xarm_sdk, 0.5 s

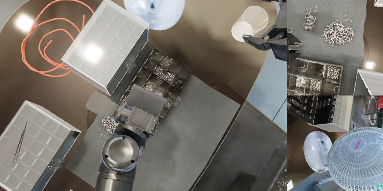R 196 -349 234, 82 10 -56, 14 -99 4, 105. L 277 8 51, 0 -1 -100, 13 -99 1, 6. Camera 234 52 976, 9 -13 -99, -84 -55 0
right.set_servo_cartesian([195.7, -348.8, 234.0, 176.1, -55.8, 11.5])
right.set_gripper_position(850)
left.set_servo_cartesian([277.4, 7.9, 50.9, 179.5, 0.0, 7.5])
left.set_gripper_position(49)

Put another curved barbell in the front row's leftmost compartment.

right.set_servo_cartesian([195.9, -349.0, 234.2, 176.1, -55.8, 11.4])
left.set_servo_cartesian([259.5, -16.5, 47.8, 179.9, -0.3, 9.1])
left.set_gripper_position(0)
